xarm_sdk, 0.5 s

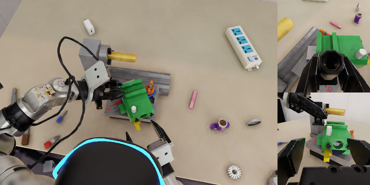R 229 10 132, 73 69 -1, 69 -73 0, 70. L 323 98 149, 53 -69 -49, -80 -61 0, 24. Camera 46 -38 710, 44 13 -89, 28 -96 0
right.set_servo_cartesian([229.4, 10.2, 132.5, -165.5, -89.4, 28.8])
right.set_gripper_position(723)
left.set_servo_cartesian([323.3, 97.7, 149.1, 179.7, -60.5, -52.4])
left.set_gripper_position(249)

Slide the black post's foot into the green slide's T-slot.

right.set_servo_cartesian([229.6, 10.1, 132.7, -168.1, -89.4, 31.4])
right.set_gripper_position(731)
left.set_servo_cartesian([327.9, 90.6, 145.0, 178.9, -59.4, -52.2])
left.set_gripper_position(5)
